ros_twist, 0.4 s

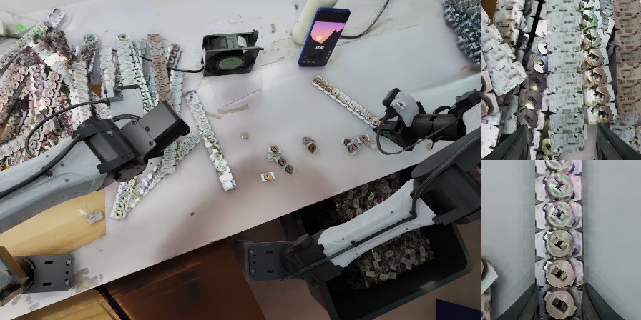R 315 -535 14, 29 38 -88, 79 -61 0, 30. L 266 57 87, 45 9 -89, 18 -98 -1, 46. Camera 73 -45 756, 20 -16 -97, -4 -99 16

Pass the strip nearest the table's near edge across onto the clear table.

right_twist: {linear: {x: 0.003, y: -0.006, z: 0.017}, angular: {x: 0.00, y: 0.00, z: 0.00}}
right_gripper: {position: 0.000}
left_twist: {linear: {x: 0.000, y: 0.000, z: 0.000}, angular: {x: 0.00, y: 0.00, z: 0.00}}
left_gripper: {position: 0.046}
